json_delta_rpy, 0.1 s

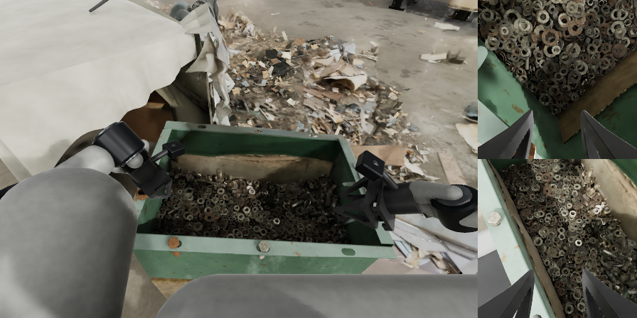R 352 -166 340, 35 65 -67, 88 -48 0, 42. L 441 269 268, 16 -15 -97, -69 -72 0, 41. Base. Camera 63 58 779, 69 1 -72, 0 -100 -1

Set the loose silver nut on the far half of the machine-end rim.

{"right": {"grip": 0.48}, "left": {"position": {"x": 1.4, "y": -12.4, "z": -7.2}, "rotation": {"roll": -0.1, "pitch": -1.1, "yaw": 0.5}}}
